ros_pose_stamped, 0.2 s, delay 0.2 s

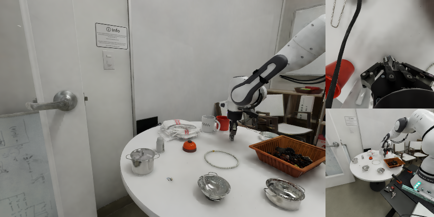R 668 -272 15, 0 0 -100, -39 92 0, 12. Camera 430 639 403, 61 -75 -25, -78 -63 1
pose: {position: {x: 0.6683, y: -0.2725, z: 0.0152}, orientation: {x: -0.197, y: 0.980, z: 0.000, w: 0.002}}
gripper: {position: 0.0125}

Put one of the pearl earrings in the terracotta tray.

pose: {position: {x: 0.6632, y: -0.2697, z: 0.0254}, orientation: {x: -0.198, y: 0.980, z: 0.000, w: 0.002}}
gripper: {position: 0.0003}
